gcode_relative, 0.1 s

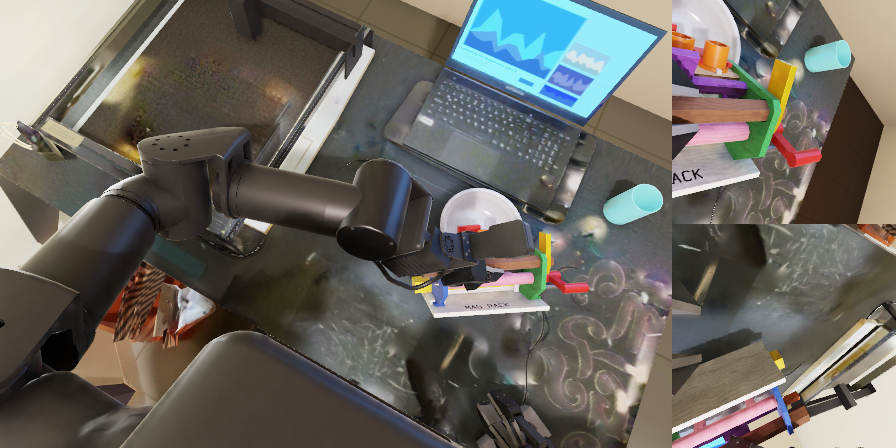R 208 -266 134, 54 71 -45, 63 1 78, 31. L 409 -154 194, 40 -62 -68, -84 -54 1, 20. Camera 166 16 899, 24 13 -96, 49 -87 0

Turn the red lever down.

T1 G91 G1 X0.0 Y0.0 Z0.0 A0.0 B0.0 C0.0 S31.2
T2 G91 G1 X2.0 Y-1.2 Z-0.6 A-0.2 B0.6 C0.3 S0.0
